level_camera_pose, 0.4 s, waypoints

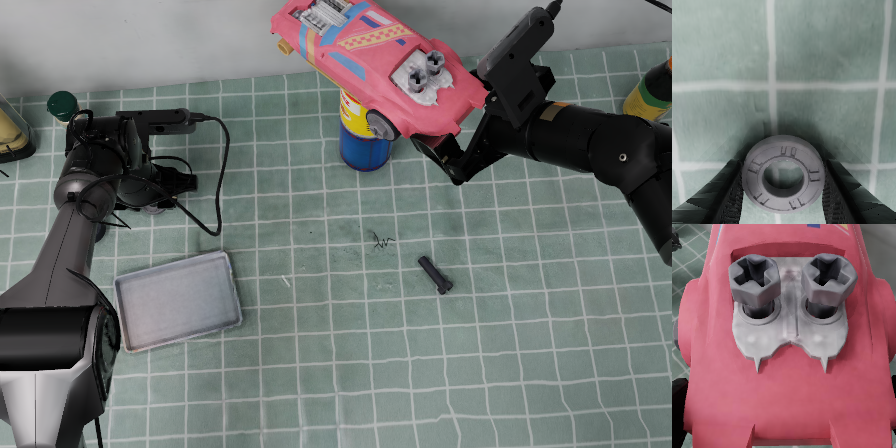R 123 704 363, -57 65 50, 66 0 75, 93. L -248 940 349, -1 100 6, 100 0 2, 36. Camera 953, 0 95 32, 100 0 0
R531676341443565550566500575093 L438735337499600506600500502036

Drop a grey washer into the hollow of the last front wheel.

R531676341443565550565500576082 L432726332499600507600500502031
